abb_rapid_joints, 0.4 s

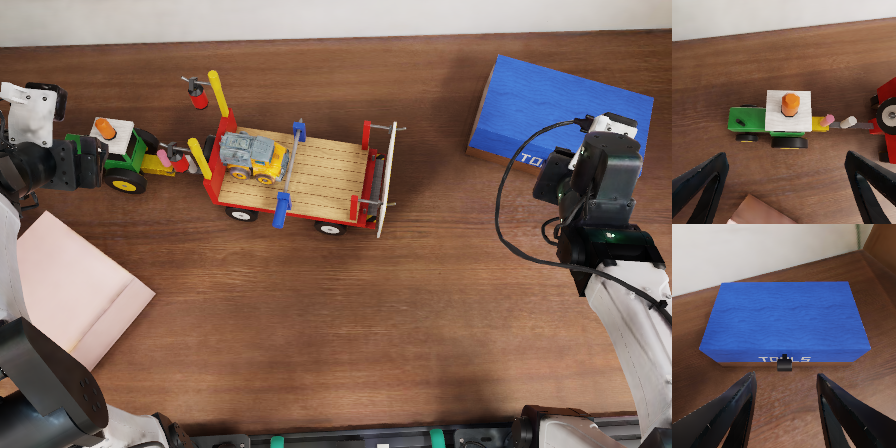R joints -5 74 47 -10 13 10, 379 -327 193, 75 -30 -58, -37 -93 -1, 45. L joints 26 97 78 -35 24 27, 423 383 200, 67 -12 -74, -15 -99 2, 87. Camera 23 28 898, 36 -2 -93, -4 -100 0
T_ROB_R: MoveAbsJ [-5.5,73.6,46.8,-9.5,13.2,9.5], vmax, fine, tool0;
T_ROB_R: g_MoveTo 45.2;
T_ROB_L: MoveAbsJ [26.1,96.6,78.1,-34.9,23.8,27.2], vmax, fine, tool0;
T_ROB_L: g_MoveTo 87.2;

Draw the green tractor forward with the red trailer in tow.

T_ROB_R: g_MoveTo 46.0;
T_ROB_L: MoveAbsJ [26.9,94.1,79.0,-36.4,25.4,28.5], vmax, fine, tool0;
T_ROB_L: g_MoveTo 87.9;
